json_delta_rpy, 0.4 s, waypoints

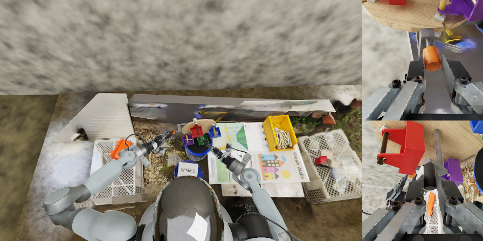R 431 -117 218, 70 68 -22, 5 -35 -94, 14. L 508 70 196, 59 -79 -14, -8 11 -99, 20. Camera 59 8 1267, 44 1 -90, -1 -100 -2

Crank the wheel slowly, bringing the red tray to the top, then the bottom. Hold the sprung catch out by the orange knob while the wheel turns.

{"right": {"position": {"x": -1.7, "y": 9.6, "z": 2.9}, "rotation": {"roll": 0.3, "pitch": -0.1, "yaw": 0.4}, "grip": 0.08}, "left": {"position": {"x": 0.1, "y": -0.1, "z": 0.0}, "grip": 0.07}}
